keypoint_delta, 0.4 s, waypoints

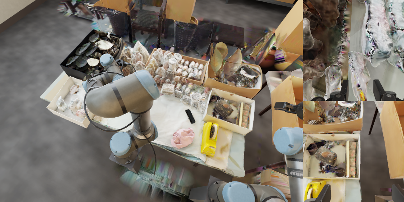R 597 633 322, 19 88 44, 93 -2 -37, 87. L -200 962 724, 20 96 21, 93 -12 -34, 39. Camera 1067, 0 86 51, 100 0 0

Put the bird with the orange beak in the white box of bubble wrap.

L504520504496500501504499498
